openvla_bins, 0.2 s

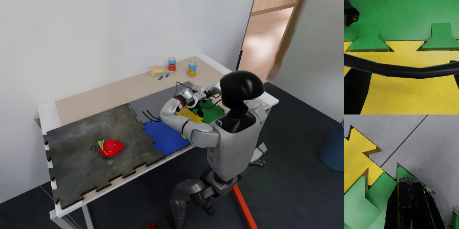R 137 -74 1234, -61 41 67, 31 -66 69, 2. L 140 -17 1097, 43 45 78, 53 58 -63, 83. Camera 828, 0 -72 -69

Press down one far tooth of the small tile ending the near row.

118 102 116 140 114 135 4 128 128 128 128 128 128 255
